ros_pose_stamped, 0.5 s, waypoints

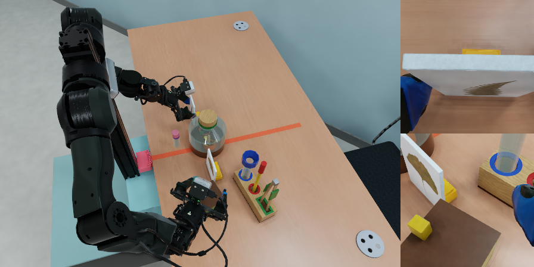R 240 -243 172, 63 69 -34, 74 -67 0, 80. L 280 133 67, 71 -1 -71, -1 -100 1, 63. Camera 122 -561 922, 15 55 -82, 96 -27 0
right_pose: {position: {x: 0.2397, y: -0.2431, z: 0.1719}, orientation: {x: -0.749, y: -0.331, z: -0.525, w: 0.232}}
right_gripper: {position: 0.0801}
left_pose: {position: {x: 0.2803, y: 0.1326, z: 0.0667}, orientation: {x: 0.924, y: -0.004, z: 0.383, w: 0.005}}
left_gripper: {position: 0.0634}

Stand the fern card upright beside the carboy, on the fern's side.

right_pose: {position: {x: 0.2398, y: -0.2432, z: 0.1718}, orientation: {x: -0.749, y: -0.330, z: -0.526, w: 0.232}}
right_gripper: {position: 0.0808}
left_pose: {position: {x: 0.2793, y: 0.1315, z: 0.0687}, orientation: {x: 0.922, y: -0.003, z: 0.387, w: 0.006}}
left_gripper: {position: 0.0794}
